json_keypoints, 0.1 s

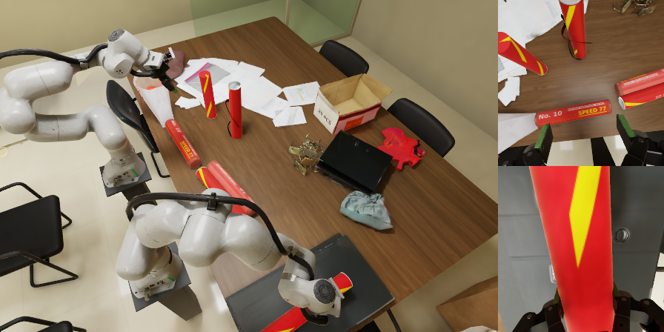R 460 -717 105, 1 1 -100, 7 -100 -1, 61. L 348 363 496, 47 1 -88, 1 -100 0, 88. Camera 164 -780 1363, 27 52 -81, 89 -46 0
{"right": {"points": [458.1, -717.6, 225.0, 456.9, -676.6, 105.2, 462.8, -757.0, 104.8]}, "left": {"points": [291.5, 361.6, 601.4, 348.8, 308.9, 495.4, 347.4, 416.5, 495.7]}}

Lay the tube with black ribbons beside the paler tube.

{"right": {"points": [464.0, -679.8, 264.7, 461.0, -655.8, 145.4, 467.8, -695.8, 144.1]}}
